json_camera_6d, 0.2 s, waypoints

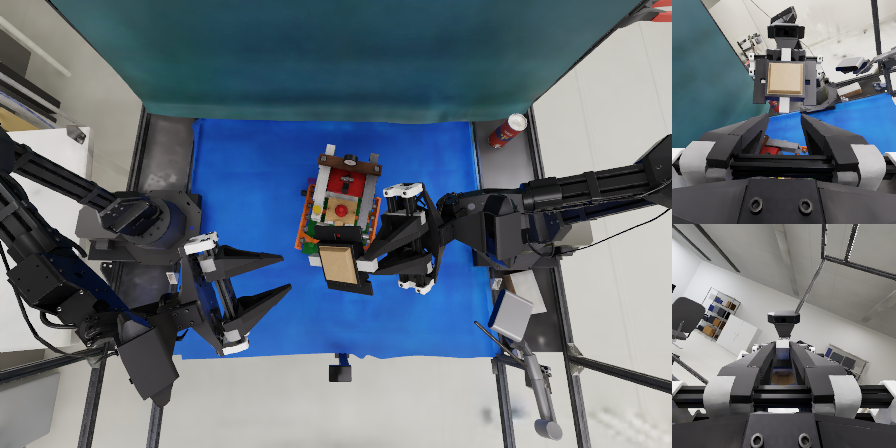R 47 47 352, -73 33 -59, -21 -94 -27, 14. L -75 68 372, 95 -26 16, 22 94 26, 36. Camera 801, 2 -21 -98
{"right": {"position": [0.047, 0.047, 0.352], "rotation": [0.645, 0.078, -0.760, -0.209, -0.939, -0.273], "gripper": 0.014}, "left": {"position": [-0.075, 0.068, 0.372], "rotation": [0.221, 0.214, -0.951, 0.217, 0.940, 0.262], "gripper": 0.036}}

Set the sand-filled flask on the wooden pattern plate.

{"right": {"position": [0.049, 0.049, 0.341], "rotation": [0.667, 0.054, -0.743, -0.217, -0.940, -0.263], "gripper": 0.000}, "left": {"position": [-0.076, 0.068, 0.372], "rotation": [0.216, 0.215, -0.952, 0.215, 0.941, 0.261], "gripper": 0.036}}
